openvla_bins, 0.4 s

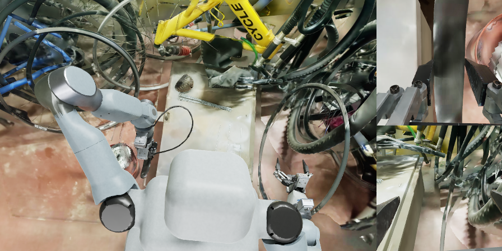R 417 136 1130, 7 -79 60, 100 8 -2, 101. L -183 147 1248, -5 63 78, -99 -11 3, 35. Camera 1526, 1 -33 -94

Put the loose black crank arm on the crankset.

128 128 128 128 128 128 255 57 130 135 128 151 195 46
